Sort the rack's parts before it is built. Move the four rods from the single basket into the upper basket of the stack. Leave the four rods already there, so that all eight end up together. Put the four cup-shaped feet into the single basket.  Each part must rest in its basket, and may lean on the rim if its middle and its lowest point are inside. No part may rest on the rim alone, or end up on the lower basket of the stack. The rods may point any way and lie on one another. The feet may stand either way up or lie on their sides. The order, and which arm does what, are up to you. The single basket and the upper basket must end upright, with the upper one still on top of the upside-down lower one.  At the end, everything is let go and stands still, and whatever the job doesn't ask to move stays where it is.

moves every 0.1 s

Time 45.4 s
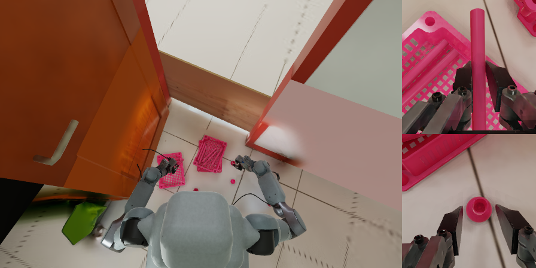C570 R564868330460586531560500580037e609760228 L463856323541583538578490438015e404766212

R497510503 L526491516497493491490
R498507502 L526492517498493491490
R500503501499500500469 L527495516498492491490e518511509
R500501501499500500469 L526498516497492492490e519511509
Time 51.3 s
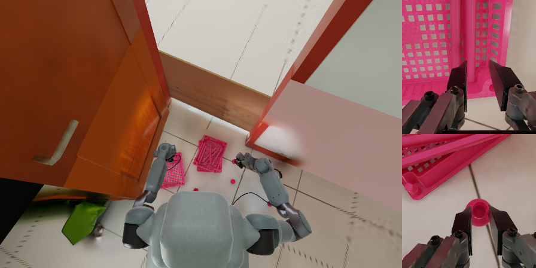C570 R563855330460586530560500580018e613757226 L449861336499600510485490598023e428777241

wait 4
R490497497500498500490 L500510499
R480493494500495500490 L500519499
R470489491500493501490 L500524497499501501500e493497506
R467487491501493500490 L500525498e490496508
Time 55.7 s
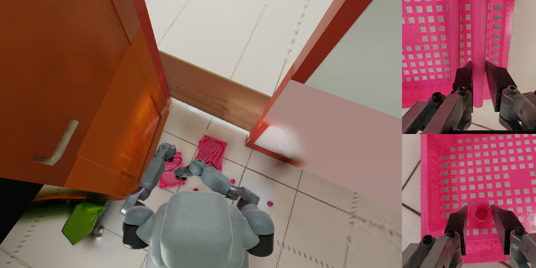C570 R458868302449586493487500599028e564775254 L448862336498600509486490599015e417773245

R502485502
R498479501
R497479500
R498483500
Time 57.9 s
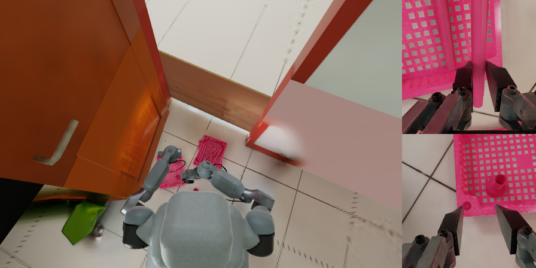C570 R473855295450586493486500599036e583772250 L457859338495598520500480598015e417774244

R527499485 L534489503511517504490
R528499486 L534490502510517503490
R527499486e521496477 L533491502509517502490
R528500486e519496476 L532492502508518502490
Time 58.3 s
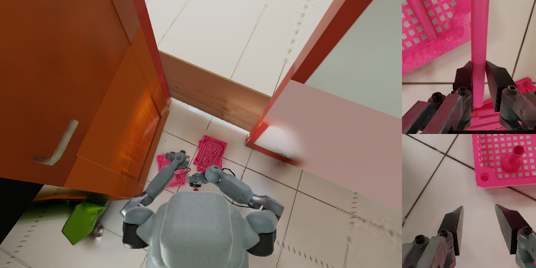C570 R483856289450586494486499599036e592770243 L469855339498594534522468592015e417774241

R526500485 L533494502507519501490
R525500488 L533496502507519500490e499500498
R520499490 L531498503506519499490e499499501
R517500491 L533500502503519499490
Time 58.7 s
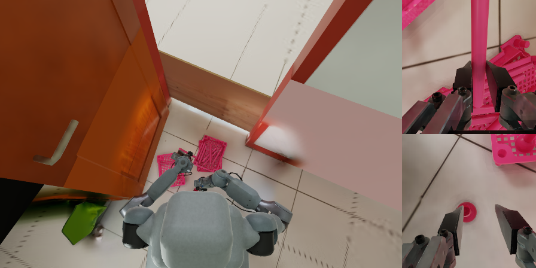C570 R494856283450586493486500599036e600766236 L485853340511590542548458577015e416774242

R514502492 L531501503502519499490
R511504493500499500500 L531501505501519499490
R508504494e501500489 L530502503499519500490
R507504495e500501489 L531501504499519500490
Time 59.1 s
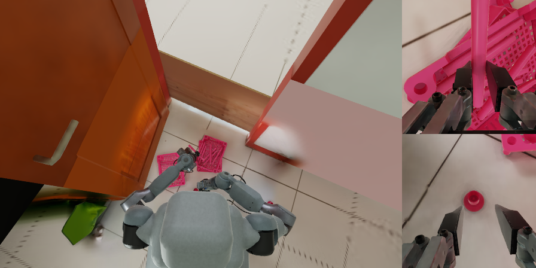C570 R498858280450586493485500599036e602765232 L499853341524589538567456560015e417773249

R503502497 L531501505498519501490
L530502504496519502490
L530501506495519502490
L529502506495518503490
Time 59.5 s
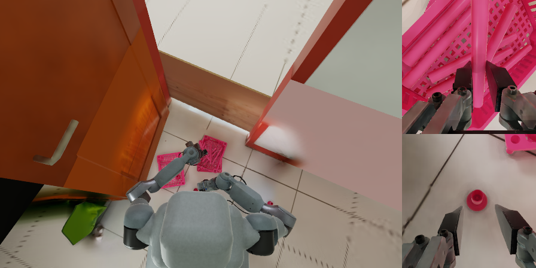C570 R498858279450586493485500599036e602765231 L514852342532592524583460540015e424771262

L529503506495517505490
L530503504494518506490
L527506505494516506490
Re497502495 L521511506495513506490e527480542
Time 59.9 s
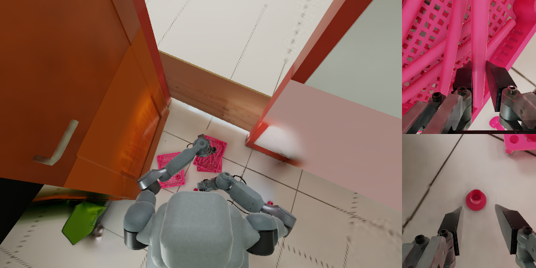C570 R498858280450586493485500599036e602765231 L528853342530595509592468521015e436767276

Re497503494 L511517503496509505490e517480535
R498500498 L501519505498506505490
L498517501498503503490
L499513500
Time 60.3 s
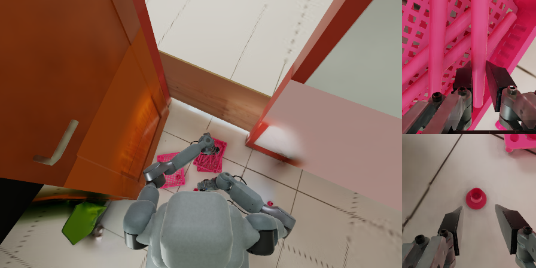C570 R499858280450586493486500599036e602766229 L531859343527596504595473515015e442762285

L497507501500500501514e496490512
L497503500500500501509e493488514
L494495503501501502506
L497489501
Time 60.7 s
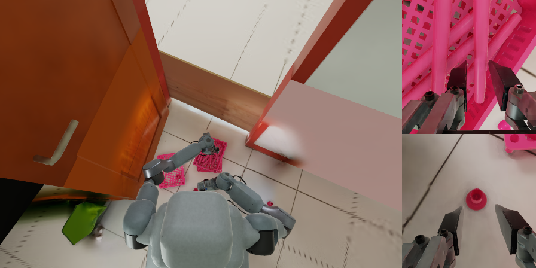C570 R498858280450586493486500599036e601766229 L530859343526596504595474515023e441759288

L499485501
Re496503495 L500485502e490491509
Re496503494 L500488501e490489510
L498491502
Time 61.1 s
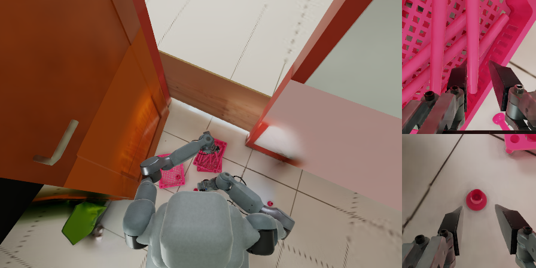C570 R498858280450586493485500599036e600766228 L530853343526596504595473515023e438756291

L498493500
L498493500
L499493500
L500492501e494492507
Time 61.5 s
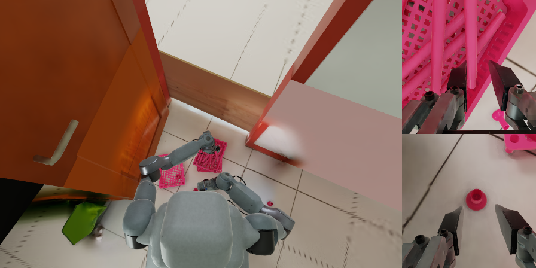C570 R498858280450586493486500599036e600766228 L530851343526596503595473515023e437755292

L499495501e494491508
L497498502
L498501500
hold
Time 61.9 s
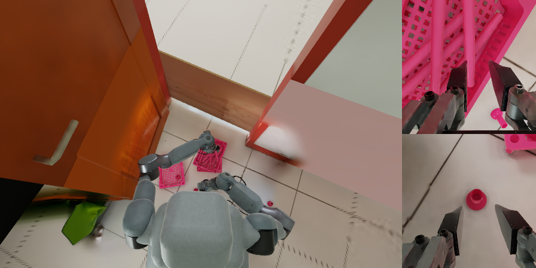C570 R498858280450586493486500599036e600767228 L530850343526596504595474515023e436753294

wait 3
R496509499 L488502497499505501506
R492517498 L478502495498510502506
R490522496 L469503495497514503500
R490523496499501499500 L470502494497516503500
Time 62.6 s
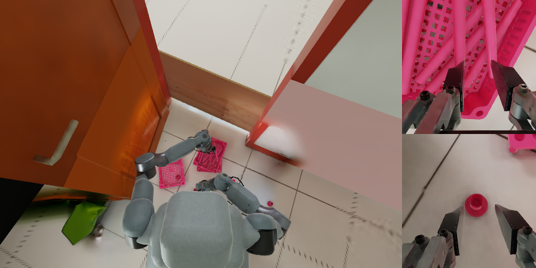C570 R495864279450586493486500599036e596769228 L521850341524597496597476499028e432749296

R492519497 L468503495497516505500e489476517
R494515498 L468504495497517505500e491462527
R496510499 L466503497498518506500
R497507499 L461504497499517507500
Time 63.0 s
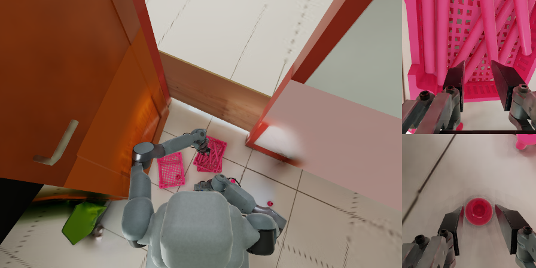C570 R492870279450586493487500599036e593771229 L511852337517598486595480476028e432733306

R498503500501500500470 L459504499500518508500
R500501500501500500470 L460504498499519508500e536435530
R500500499500500500480 L458504498500519508500
R500500499500500500489 L455504500501518508500e531465510
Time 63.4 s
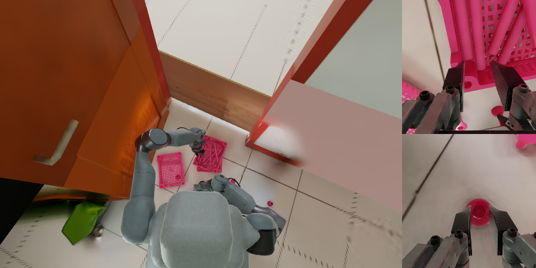C570 R492870279450587494487500599018e592771228 L497853336505598482587487452028e444710317

R500490499500500500489 L460504495500517507500
R500481499500500500489 L465504493499518507500
R498475500 L467504492499518507500e514491502
R497474501 L467505493500518507500
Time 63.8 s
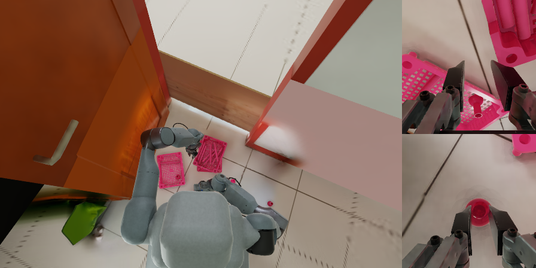C570 R492864278451587493487500599018e594770228 L482855335491598483572495431028e452704318

R498473501 L469505491500517506500
R498473501e503498494 L470506490500517505500
R498483502e499501493 L470506490500517505500e496499500
R497493501 L469506490501517506500e495500500
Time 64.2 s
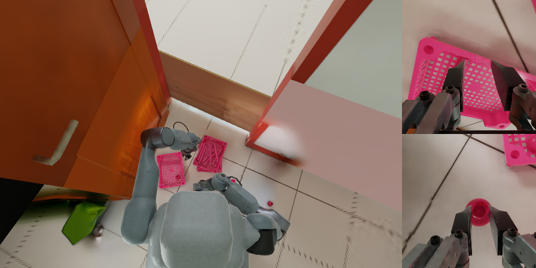C570 R492856278451587493487500599018e596769226 L469857333479597489553501415028e452703318

R499498500 L472506489501517505500
L476506490500516505500
L484503493500510503500
L489503495501510503500
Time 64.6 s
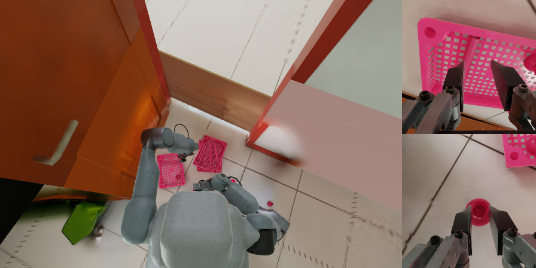C570 R492856278450587494487500599018e595769226 L460859331472596495535505407028e452702318

Re495502493 L487504496502512504500
Re495503492 L490505495501511503500e497504500
R498499499 L491505494501509502500e493505500
L494504495501507502500
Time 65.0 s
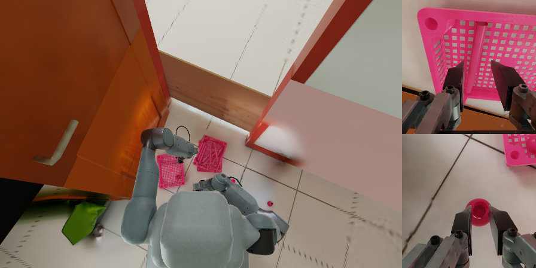C570 R492856278450587494487500599018e594770224 L456860331468595502522509403028e452703318

L496504495500508502500
L496504497500506501500
L494504496501505501500e495504499
Re494503494 L494504497501506501500e494505499
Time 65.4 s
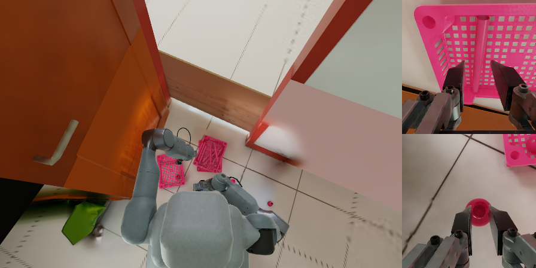C570 R492856278450587494487500599018e594770224 L454861331466594507513512402028e452704318

Re493503493 L497504494500504501500
L500502497
L501501498
L501501498
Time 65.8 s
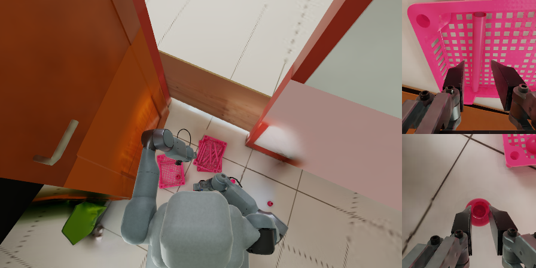C570 R492856278450587494487500599018e593771222 L453862330465593508510512401028e452705318

L501501498
L501501498
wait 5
L496508500
L492516500500501500500
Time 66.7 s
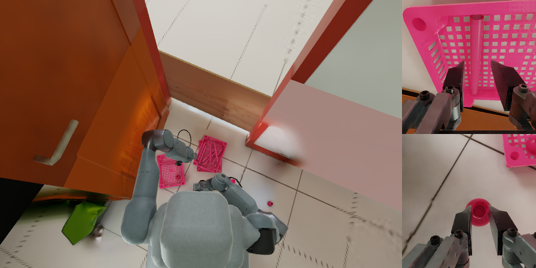C570 R492856278450587494487500599018e593771222 L453864329466594508509512401028e452707318

L488521499
L488521500500501500500
R489499504500501502490 L490517502
R479499508499503503490 L491514503e490515496
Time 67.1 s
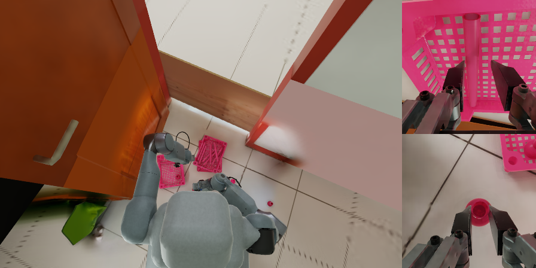C570 R489855279449586494488500599018e590772222 L449872329466594508507511401028e451713316

R473499510499504503490e474511497 L493510504e489512497
R472500512500504503490e472511497 L496507501
R470499509499505503490 L500503501500499500478
R472501510499505502490 L499501502500499500478
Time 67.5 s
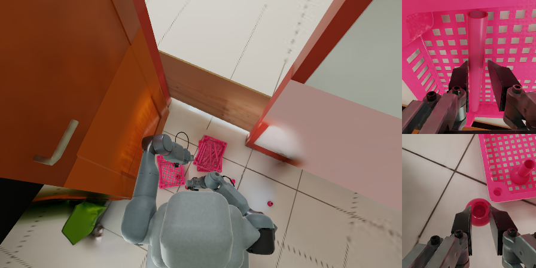C570 R477854284444583497494500600018e580776223 L448874329466594508507511401018e449716316

R471500512499504503490 L500500502500500500486
R470500511500504503490 L500500501500500500492
R471501511500504502490 L500491501500500500492
R471501509499504502490 L499482501500500500492
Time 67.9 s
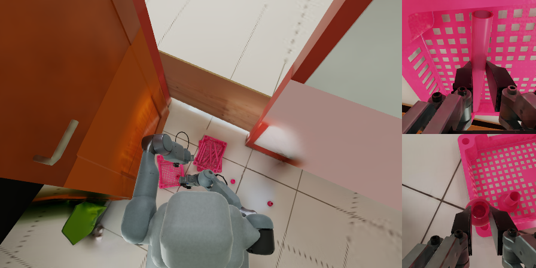C570 R464853289441580500500499600018e570778225 L448872329466594508507511401015e449715316

R470502510499504503490 L499475502e489478505
R470502510499504503490 L499474501e489477504
R473509510500504503490e484502512 L500474500
R475515509500504503490e486501513 L500474500
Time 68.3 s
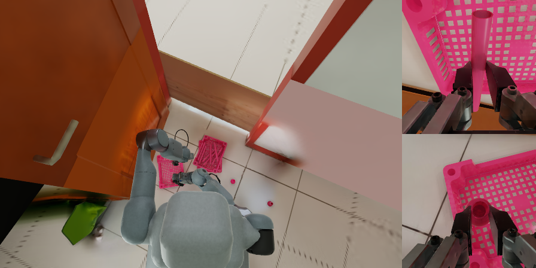C570 R452853294436577504505499600018e562780228 L448863330465593508507511401015e446707318

R487526503499503501490 L500485499
R493530500499503502490 L500495500
R501529499499504502490
R503526498499505502490e506499504
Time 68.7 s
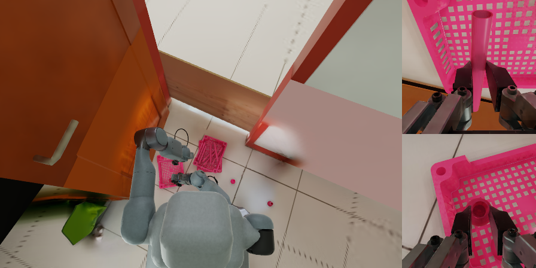C570 R448863296434575507510499600018e558780228 L448859330466594508507511401015e445703318

R502518498499503501490e509499511 Le506497501
R505516498 Le506497501
R502507500500499499514
R501503499500500499512
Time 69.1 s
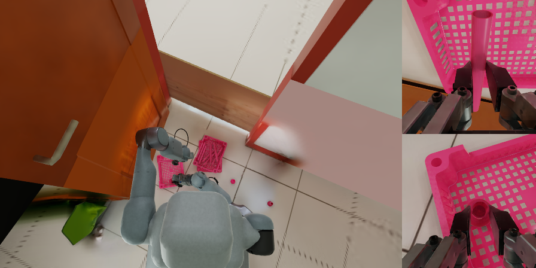C570 R448868295433574508513500599024e561780231 L448859330466594508507511401015e446702318

R500493499500500500509e512498509
R500484499e516498511
R501473502
R499467501
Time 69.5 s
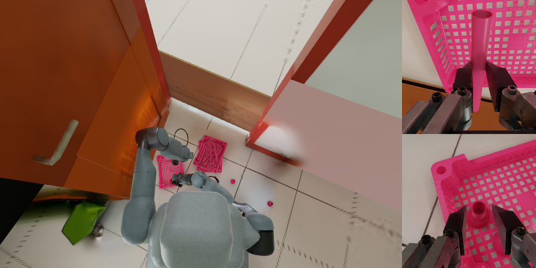C570 R449860295434574508513501599029e565779234 L448859330466594508507511401015e446702318

R497468500
R499480499
R502485498e512498506
R506488498e514497506
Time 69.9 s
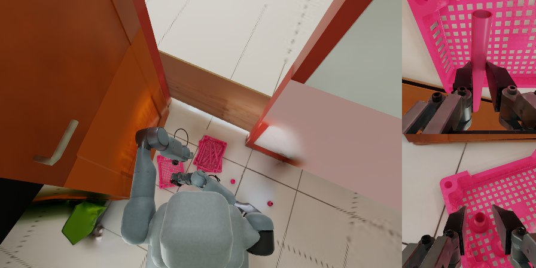C570 R449852295433574508513501599029e569779234 L448859330466594508507511401015e446702318

R506488500
R504489499
R503491499
R503493499
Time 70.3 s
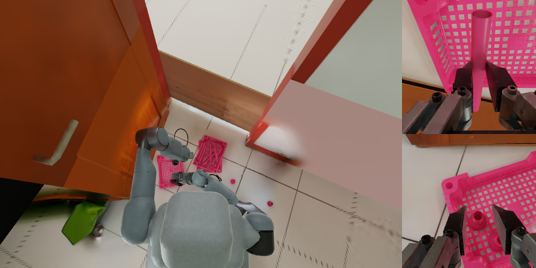C570 R450848295433574508512500599029e572778234 L448859330466594508507511401015e446702318

R503494499
R504494499
R504494499
R503496500
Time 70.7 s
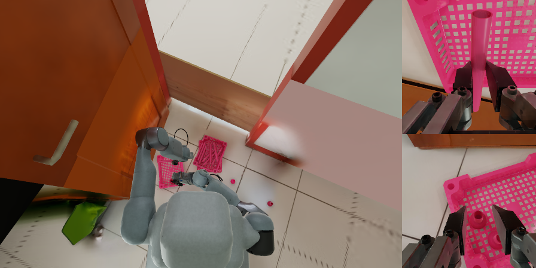C570 R451845295433574508512500599029e573778234 L448859330466594508507511401015e446702318

Re504499504
Re504499504
hold
hold
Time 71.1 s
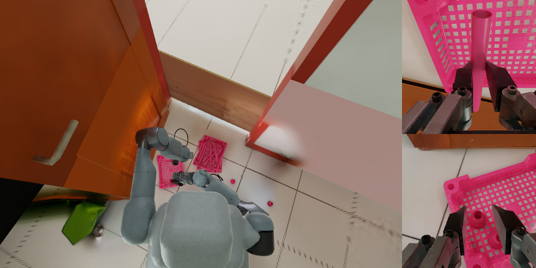C570 R452845295433574508512500599029e574777235 L448859330466594508507511401015e446702318

hold
R512502498500500499507 L510496503502495498490
R522502496500499498507 L519491506505490496490
R531502494500499498505 L525488509507487494490
R533500495500499498500 L526489507506485494490
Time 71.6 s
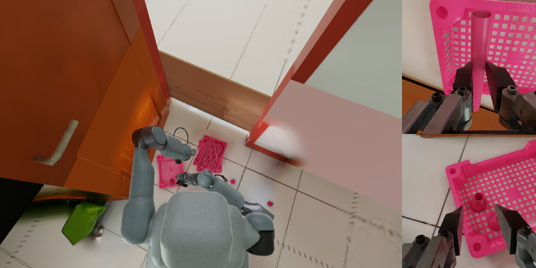C570 R461846293435576507511500599036e581775233 L455856332470595510524517404015e443701318

R535501494500499498500 L526489507506484494490
R534500495500499498500 L526489508506484494490e499495500
R535501494499498498500 L526490507504484495490e503495501
R534500494 L526490509504484496490
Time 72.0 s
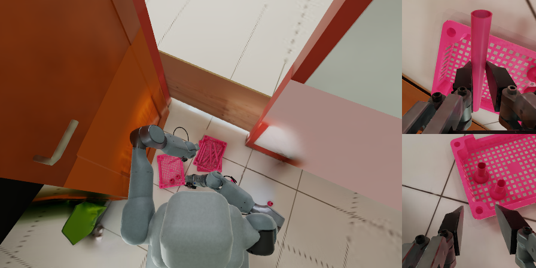C570 R476846290437577505509500600036e592771230 L465852335474596509548521415015e442699318

R535501495500499499500e521490485 L527493511503483496490
R535502493500499498500e520489485 L528496510502483495490
R535501495500499498500 L527498511501483495490
R535501495500499498500 L527499510500483495490
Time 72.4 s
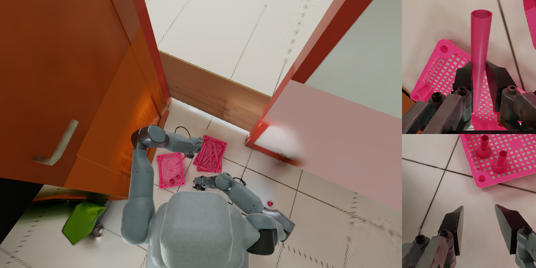C570 R490847287439579504507500600036e601766225 L476850337479598505570518430015e443702318

R535501495500499498500 L527500511499483495490
R535501493500499498500 L528500511498483495490
R535502494500499498500 L527500512498483494490
R535502494500499498500 L527500512498483493490e494519496
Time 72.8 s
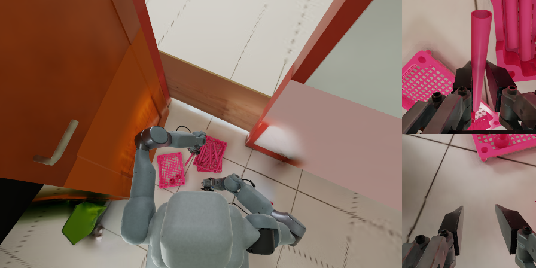C570 R504848284441581503505500600036e610759222 L488850341487599497586510450015e444706318

R535501494500499498500 L525500512497483492490e490522495
R535501494500498498500 L527501510496483491490
R535502494 L526500511496484491490
R536502495500499498500e515482489 L526500511496485491490e492524493
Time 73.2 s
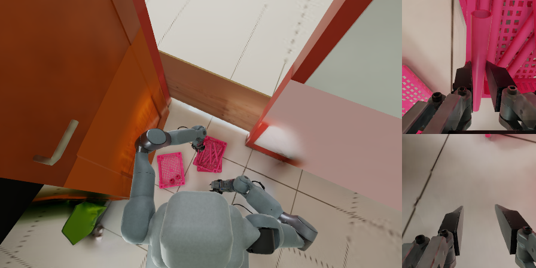C570 R519849281443582502503500600036e618751219 L499849344501599489596496471015e442713316

R537503494500499497500e514482490 L526501511496485490490e489528491
R536502494 L527502509496485488490
R536502494500499498500 L525504509496486489490
R537503495500499497500 L524507510497488490490e498528489
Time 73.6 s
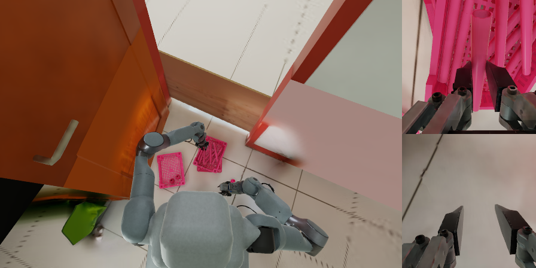C570 R533849277445584501501500600036e624742216 L510850347519597485598480491015e440722313

R537503495500499497500 L517512507498492493490e499531488
R538504494 L511515502498494494490
R538504494500499497500 L505513502499497497490
R539504494500499497500 L502510502
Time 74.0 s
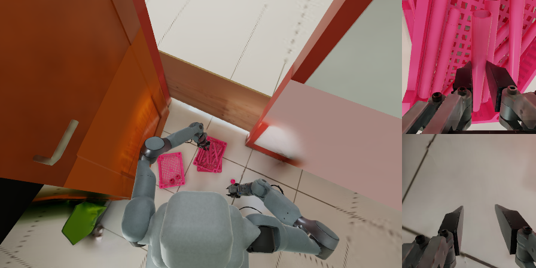C570 R545850275448585500499500600036e629735215 L515855349526595484596473498015e441730310

R537503495500499498500 L500505501500500500514
R539504494500499497500 L497502501500500501509
R539504495500499497500 L498492501500499501506
R539504494 L499484501
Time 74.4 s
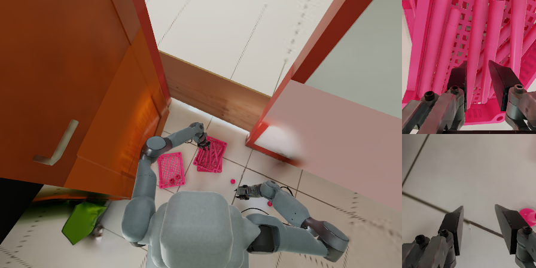C570 R561850272450586499497500600036e633725215 L514854349526595484597474499023e441729311

R539504495500500497500 L501479501e483500498
R540504494500499496500 L501483500e484505495
R538503494 L504487496
R538503494500499498500 L503490496
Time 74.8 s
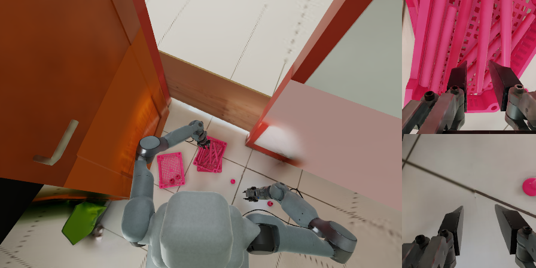C570 R576851268452588498495499600036e636717215 L514848349526595484597474499023e437729310

R540504494499499497500 L502493499
R539503495500499497500 L501497501
R539503494500500497500 Le497508495
R539503493500500497500 Le496510495
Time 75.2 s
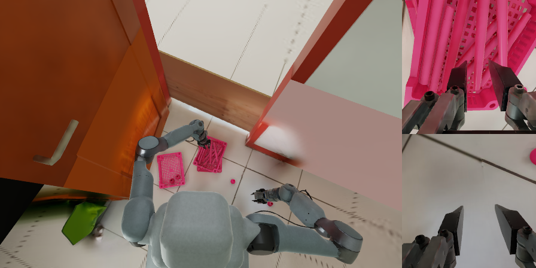C570 R588852266455589497493500600036e638712216 L515847349525596485597474498023e436729310

R540503494500499497500
R540503494500499497500
R540504495500499497500
R540504494500499497500e500497498 L498501500
